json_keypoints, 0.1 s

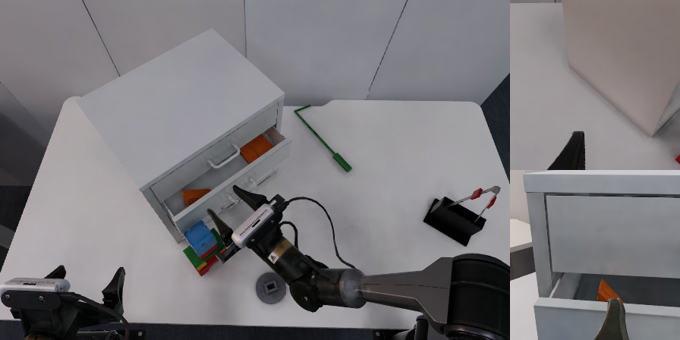R 252 65 278, 71 70 -5, 70 -71 1, 61. L 113 295 293, 86 -4 -51, -4 -100 1, 99. Camera -11 6 892, 48 0 -88, -1 -100 -1
{"right": {"points": [166.7, -18.9, 284.0, 223.3, 94.4, 277.6, 280.6, 36.5, 278.4]}, "left": {"points": [10.0, 299.6, 354.4, 110.5, 235.0, 293.8, 115.4, 354.1, 292.3]}}

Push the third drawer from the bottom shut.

{"right": {"points": [177.2, -44.8, 278.5, 247.4, 54.5, 272.0, 277.0, 24.8, 272.1]}, "left": {"points": [10.0, 299.5, 354.6, 110.5, 234.8, 294.0, 115.5, 353.9, 292.3]}}
